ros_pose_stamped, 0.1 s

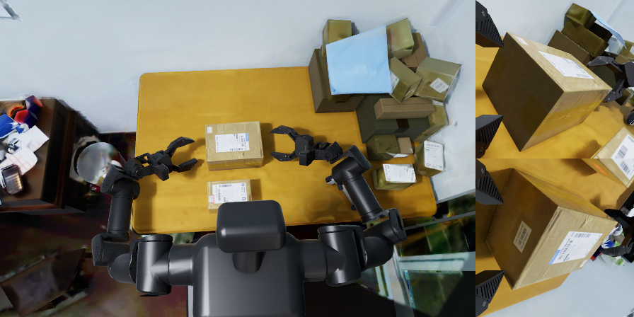R 469 -140 93, 35 80 -48, 78 4 62, 86. L 454 174 86, 46 -83 -33, -63 -4 -78, 87. Camera -11 29 1258, 34 -2 -94, -5 -100 1
right_pose: {position: {x: 0.4685, y: -0.1396, z: 0.0928}, orientation: {x: -0.482, y: -0.713, z: -0.500, w: 0.093}}
right_gripper: {position: 0.0865}
left_pose: {position: {x: 0.4536, y: 0.1737, z: 0.0864}, orientation: {x: 0.428, y: -0.692, z: 0.580, w: 0.028}}
left_gripper: {position: 0.0869}

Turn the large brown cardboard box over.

right_pose: {position: {x: 0.4702, y: -0.1738, z: 0.1262}, orientation: {x: -0.481, y: -0.717, z: -0.497, w: 0.089}}
right_gripper: {position: 0.1077}
left_pose: {position: {x: 0.4512, y: 0.2051, z: 0.1219}, orientation: {x: 0.426, y: -0.696, z: 0.577, w: 0.029}}
left_gripper: {position: 0.1078}
